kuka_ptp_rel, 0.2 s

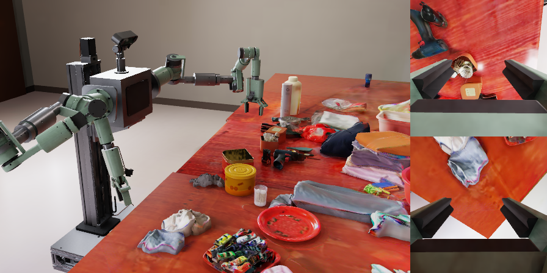R joints 77 -17 -44 -124 85 109 -10, 421 -602 181, 32 -10 -94, 69 -66 30, 75. L joints 13 43 -47 -94 -89 118 47, 572 450 214, -1 0 -100, -96 28 0, 75. Torso joints 505. Base. Camera 1133 -1657 874, -35 87 -34, 93 37 0

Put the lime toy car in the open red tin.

SET_base({forward 9.5, left 2.8, turn_left 0.00})
